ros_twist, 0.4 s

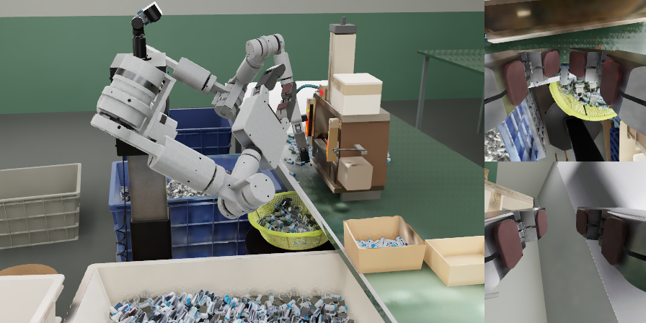R 401 -348 484, 42 76 49, -53 -22 82, 53. L 586 76 84, 22 -18 -96, -20 -97 13, 17. Camera 84 -1769 769, 13 93 -34, 99 -14 0

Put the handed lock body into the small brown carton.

right_twist: {linear: {x: -0.010, y: 0.101, z: -0.082}, angular: {x: -0.21, y: 0.12, z: 0.17}}
right_gripper: {position: 0.053}
left_twist: {linear: {x: 0.000, y: 0.000, z: 0.000}, angular: {x: 0.00, y: 0.00, z: 0.00}}
left_gripper: {position: 0.017}
